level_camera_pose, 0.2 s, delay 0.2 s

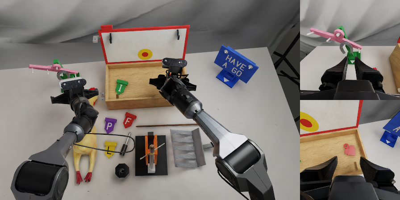R 87 770 441, 10 81 58, 99 0 -17, 60. L -299 775 428, -44 41 80, 89 28 35, 19. Camera 899, 0 90 43, 100 0 0
R522693360510581558599500483060 L425694357456541580589528535019

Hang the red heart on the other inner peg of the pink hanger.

R523693363512580559598499481062 L426694356456541580589527536020
